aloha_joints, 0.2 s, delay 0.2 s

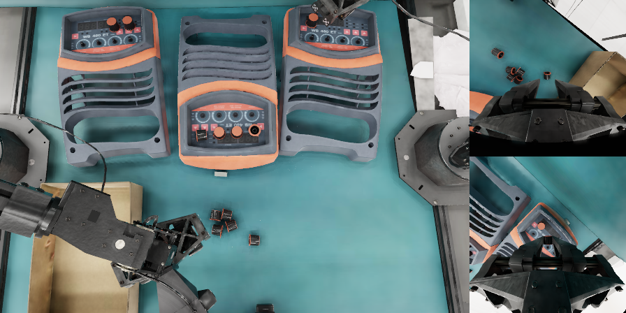R joints -49 -1 25 -1 54 2, 274 -220 126, 16 14 -98, 65 -76 0, 18. L joints -24 14 15 -6 56 40, -177 94 67, -11 -5 -99, -50 87 1, 34. Camera -128 -12 675, 20 -2 -98, -2 -100 1
[-0.412, 0.249, 0.254, -0.097, 0.982, 0.692, 0.54, -0.848, -0.023, 0.432, -0.010, 0.950, 0.041, 0.29]

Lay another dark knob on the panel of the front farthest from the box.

[-0.414, 0.305, 0.290, -0.097, 0.894, 0.693, 0.56, -0.852, 0.013, 0.467, -0.017, 0.879, 0.036, 0.06]
